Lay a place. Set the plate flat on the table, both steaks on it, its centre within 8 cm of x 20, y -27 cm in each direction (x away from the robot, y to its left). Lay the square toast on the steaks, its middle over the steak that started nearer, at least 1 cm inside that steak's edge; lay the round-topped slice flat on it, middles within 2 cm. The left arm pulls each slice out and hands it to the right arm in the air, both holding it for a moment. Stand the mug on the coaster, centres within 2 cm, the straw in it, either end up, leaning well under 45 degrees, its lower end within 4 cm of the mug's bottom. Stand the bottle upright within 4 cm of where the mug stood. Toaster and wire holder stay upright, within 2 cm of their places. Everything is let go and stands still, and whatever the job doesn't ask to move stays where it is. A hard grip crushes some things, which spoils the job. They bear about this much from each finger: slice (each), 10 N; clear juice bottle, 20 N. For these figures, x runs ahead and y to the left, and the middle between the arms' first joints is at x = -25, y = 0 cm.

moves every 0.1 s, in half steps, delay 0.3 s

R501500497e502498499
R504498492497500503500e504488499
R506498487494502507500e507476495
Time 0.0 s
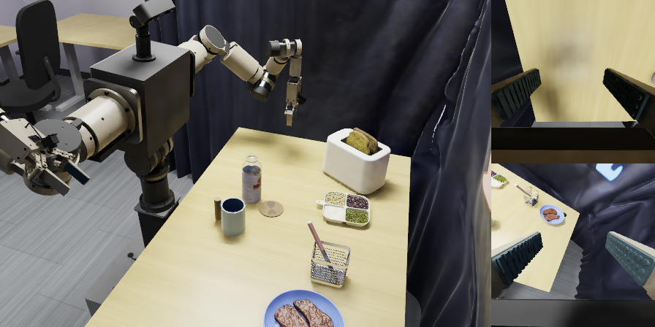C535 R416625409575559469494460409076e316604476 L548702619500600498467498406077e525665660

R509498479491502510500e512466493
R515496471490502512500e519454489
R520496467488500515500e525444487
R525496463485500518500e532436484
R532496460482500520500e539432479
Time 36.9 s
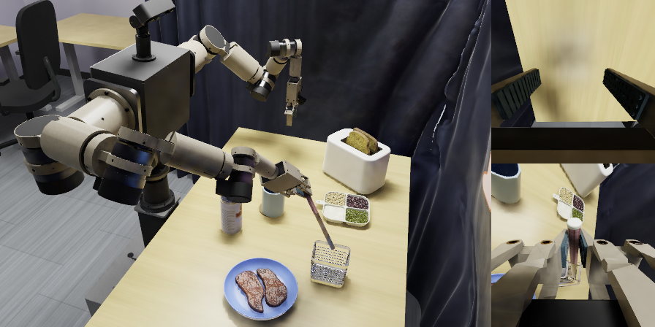C535 R543680477558570542580441487012e445600413 L548702619500600498467498406077e525665660

hold
hold
R468496580515492507500e509508507
R385472747548474525500e529528526
R407476692537478518500e523524521
R376448700541474523500e526530524
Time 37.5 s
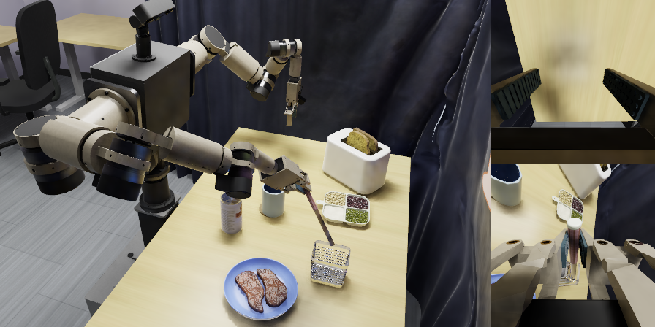C535 R541678484556569547581444486012e446600415 L548702619500600498467498406077e525665660

R354428710545472528500e527532526
R421458604522484513500e514518514
R485492518
hold
hold
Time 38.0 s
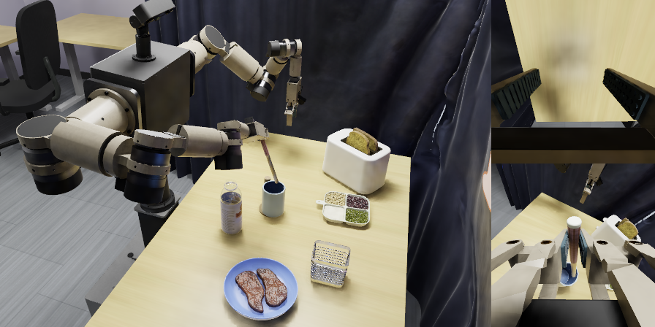C535 R511666534529555578594467489012e451606420 L548702619500600498467498406077e525665660

hold
R499512498500500500490
R499524498
R500528500 Le506476528
R500528500 Le507468536
R499528498 L502500506
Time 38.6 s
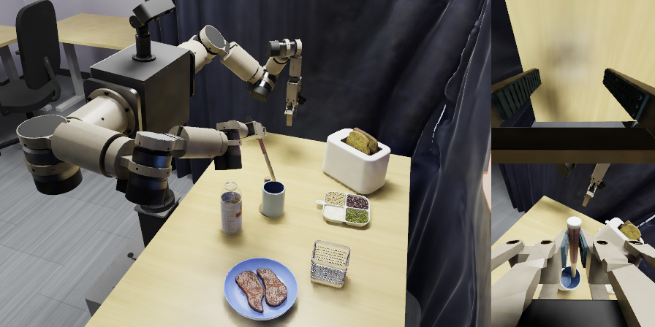C535 R511669534529555578594466489012e452609420 L548702618500600497467497406077e525664661

R499530498
R500524500 Le505468530
R502522499 Le507462536
R504526499 L500498504
R504528499
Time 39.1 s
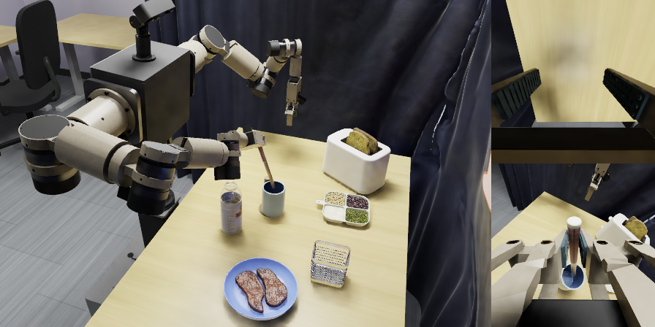C535 R511676534529555578594467489012e454614419 L548702618500600497467497406077e526662664

R504528499
R504528499 Le504474522
R504528499 Le504474522
R504526499
R504526499e503512503 L500502500500500500460
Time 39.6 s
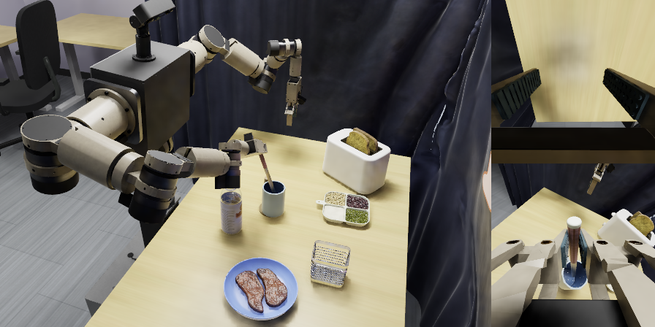C535 R512683533529555578594467489012e455620419 L548702618500600497467497406077e527658667

R504526499e503512503 L499502498500500500460
R503528497 L497500499500500500460
R505528496 L500500500500500500478e502484512
R504528499 L500500500500500500493e502486510
R502520499
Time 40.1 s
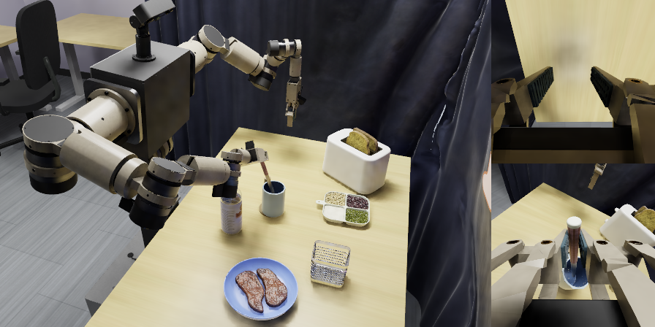C535 R513690533529555578594467489012e455625419 L548702619500600498467498406035e527656669

R504520499
R506526498
R504518499
R500506500501500502525
R500500500500500500525
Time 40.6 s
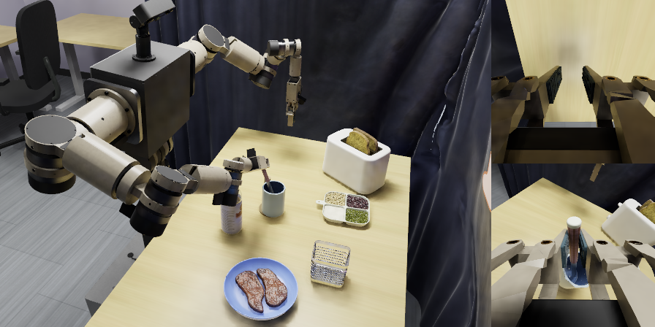C535 R514697532529555578594467489012e456630420 L548702619500600498467498406028e527654670

R500500500500500500521
R500500500500500500505 Le500492506
R497492491 L500492500e502486506
R494486483 L501484502
R494484479 L502482499
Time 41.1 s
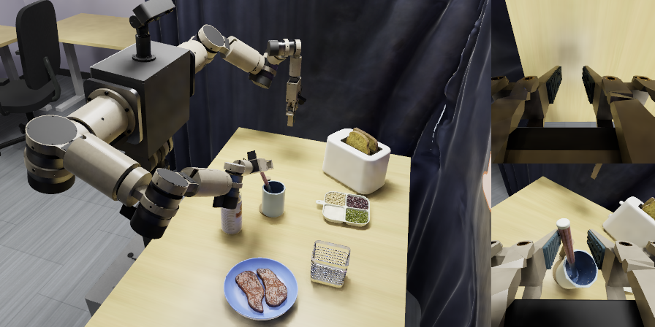C535 R514697532529555578594467489035e455631419 L548701618500600498467498406028e527653671

R492482479 L502482499
R494488485e495476491 L500488500
R498486488500500500493e496474495 L500486500
R496480489500500500493 L499478498
R496474489500500500494 L499474498
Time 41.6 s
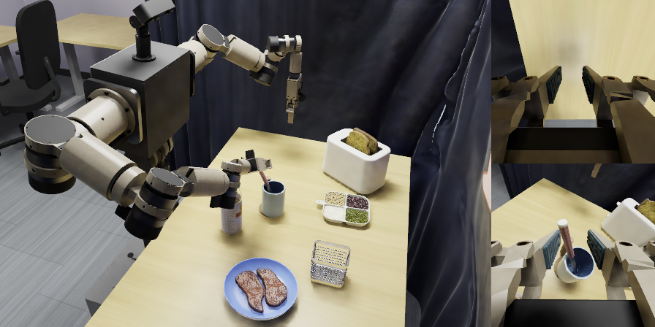C535 R513694528529555579594467489035e454628415 L548698619500600498467498406028e528650671

R495474487 L502476499
R498484490 L502484499
R500494496 L499494498
hold
hold
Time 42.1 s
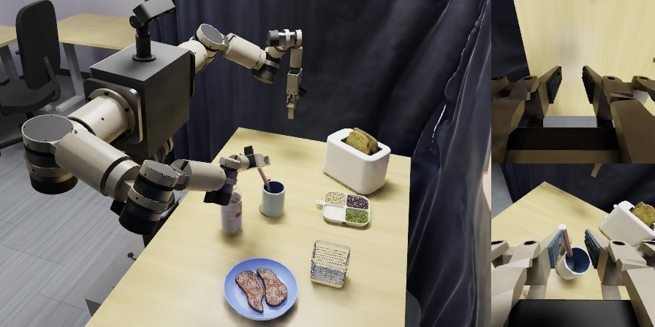C535 R512688525529555579594467489029e452622414 L548692619500600498467498406028e529647670

hold
L502500495498502501500e499500503
L509504484492504501500e499502503
L516508468485508499500e496508506
L526510456480512497500e494510507
L537508446475516495500e495512508
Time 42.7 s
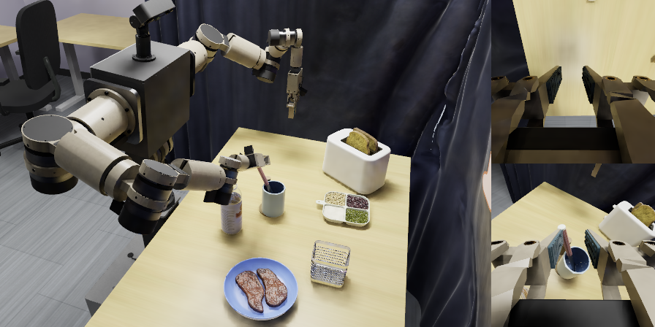C535 R512688525529555579594467489029e452622413 L549692617500600495466495406028e529647670

L549506441469518490500e493516511
L561504439467518485500e492518512
L573500443469518479500e492516512
L582494451469518475500e491516510
L589488458472516470500e489518510
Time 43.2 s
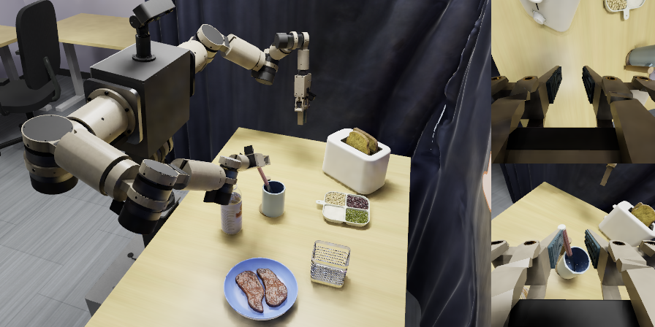C535 R512688525529555579594467489029e452622413 L560694601505595468450475417028e527651672

L595486469475514467500e489516510
L596482482479512465500e489516510
L593480493484510463500e489514510
L586482502489508464500e491514510
L576484510490504467500e491512510
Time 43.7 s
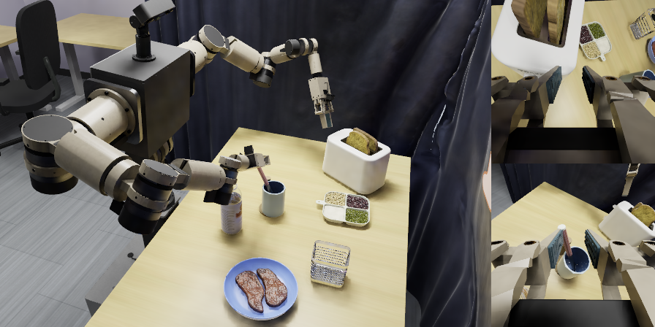C535 R512688525529555579594467489029e452622413 L585690591524579443430474433028e525655675

L562486511495502474500e493510509
L543490512498502482500e495506504
L524492508498502488500e497504503
L510498503e499502503
hold
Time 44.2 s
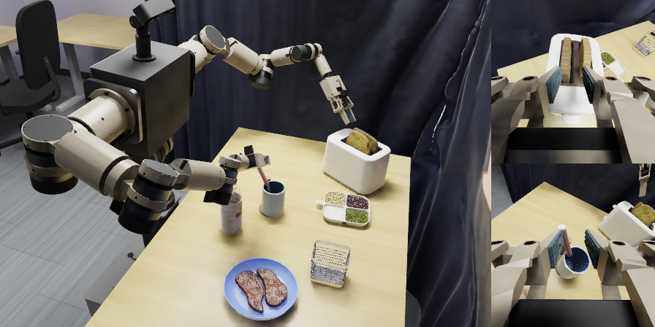C535 R512688525529555579594467489029e452622413 L604685592542565436422490438028e523658677

hold
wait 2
L504510494
L510518488
L511520483
L511520483
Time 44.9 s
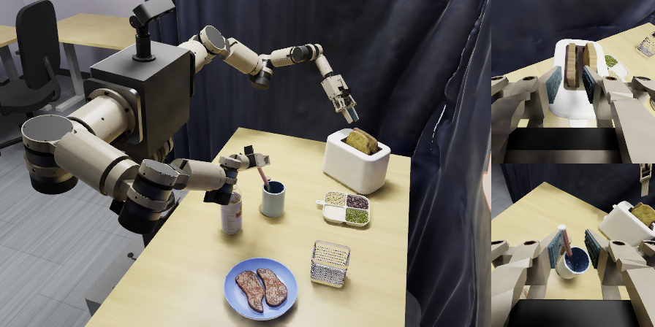C535 R512688525529555579594467489029e452622413 L606685592543564436422491439028e523659676

L511520483
L508516486
L508514486
L511516483
L512518481
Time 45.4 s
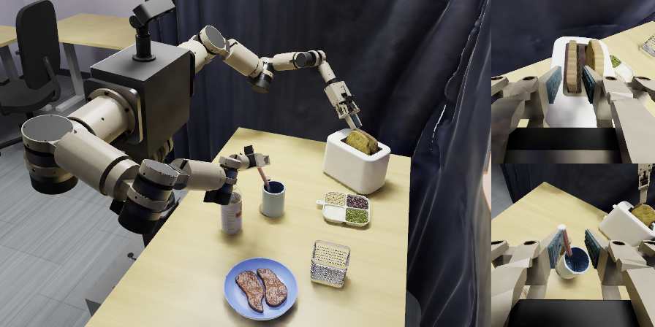C535 R512688525529555579594467489029e452622413 L609691588543564436422491439028e524660672

L510518481
L508514486
L510514486
L511516483
L506510487
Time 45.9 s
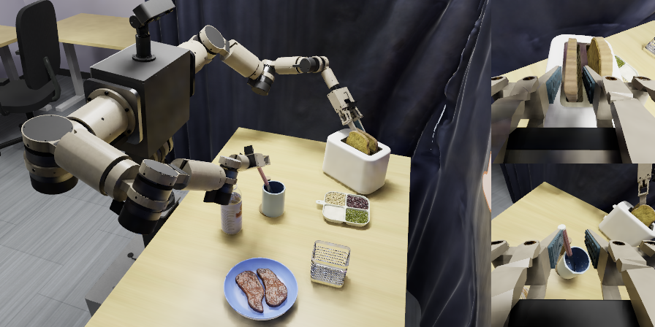C535 R512688525529555579594467489029e452622413 L611695584543564436422491439028e525661668

L502504495500500500495
L502500499500500500495
L500500500500500500495
L500500500500500500495
L500500500500500500495
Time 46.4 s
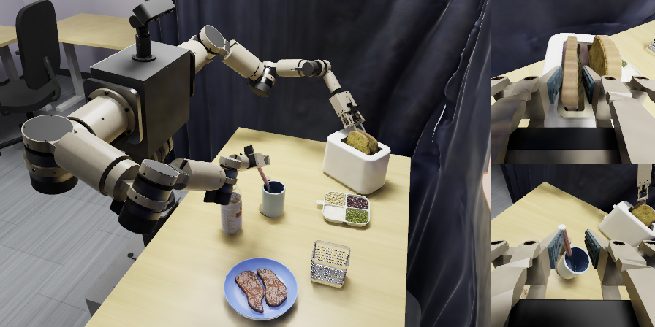C535 R512688525529555579594467489029e452622413 L613697582543564436422491439024e525662665

L500500500500500500495
L500500500500500500495
L500500500500500500495
L500500500500500500495
L500500500500500500495
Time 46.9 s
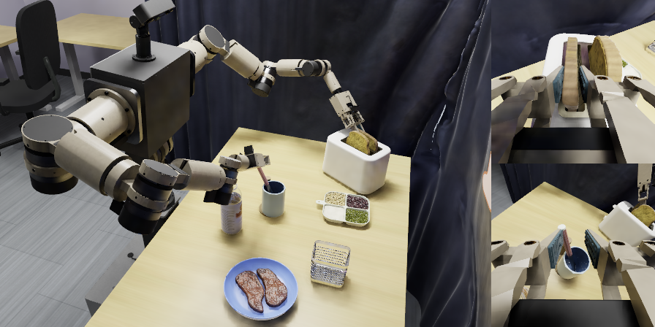C535 R512688525529555579594467489029e452622413 L613697582543564436422491439017e526662665

L500488500500500500495
L500476500
L500472500
L500478500
L500478500
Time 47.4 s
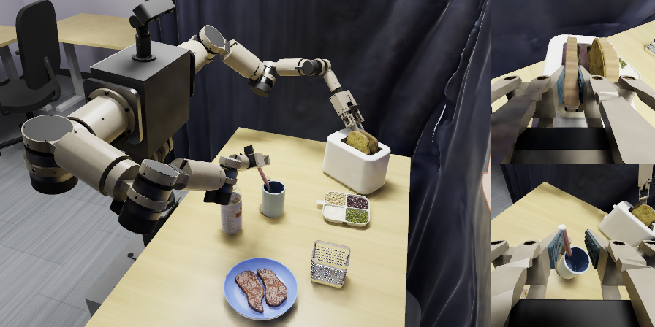C535 R512688525529555579594467489029e452622413 L613695582543564436422491439013e526661665

L500474500
L502470499
L502470499
L500472500
L500472500
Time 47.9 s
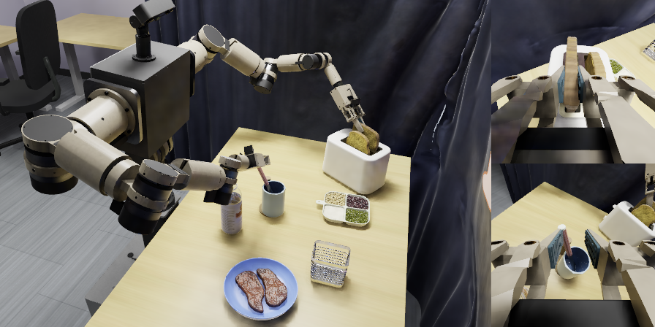C535 R512688525529555579594467489029e452622413 L613688582543564436422491439013e527657665

L500478500
L500478500
L500474500
L502470499
L502470499
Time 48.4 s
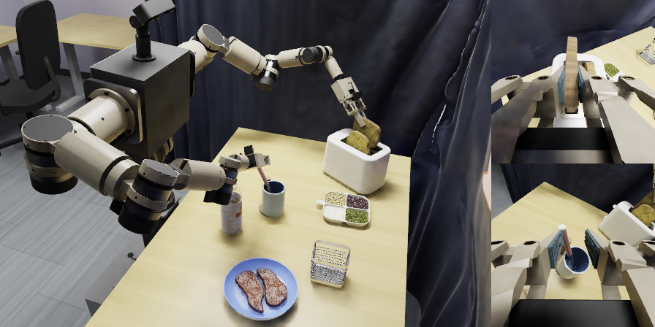C535 R512688525529555579594467489029e452622413 L613682582543564436422491439013e528654665

L500470500
L500472500
L500474500
L500472500
L502470499e505492485
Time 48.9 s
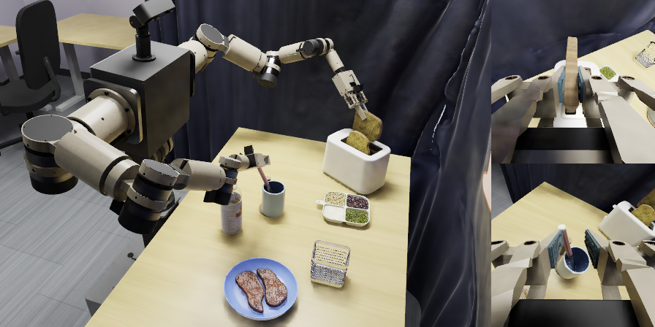C535 R512688525529555579594467489029e452622413 L613674582543564436422491439013e530650664

L502470499e505494483
L499470498
L500470500
L500472500
L500476500
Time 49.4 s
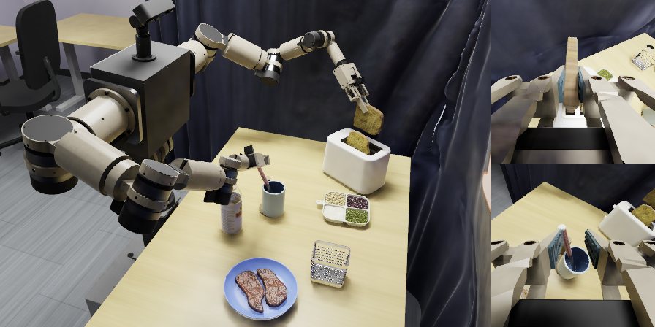C535 R512688525529555579594467489029e452622413 L613667582543564436422491439013e531646662

L502488499
Le501504491
Le499506492
hold
hold
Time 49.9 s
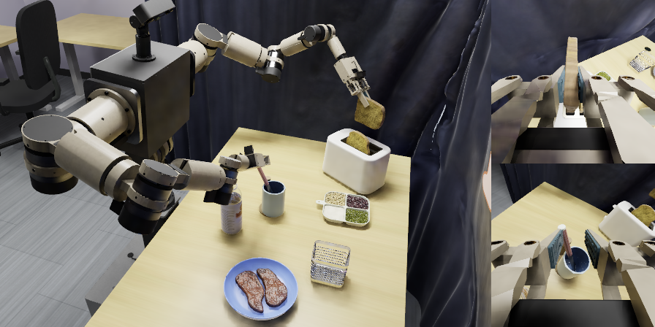C535 R512688525529555579594467489029e452622413 L613662582543564436422491439013e532644661

hold
L487502475493502505500e501506491
L454504410475506520500e500520472
L410498337453510541500e500534447
L369482290439514559500e496546427
L340460280432518574500e489554412
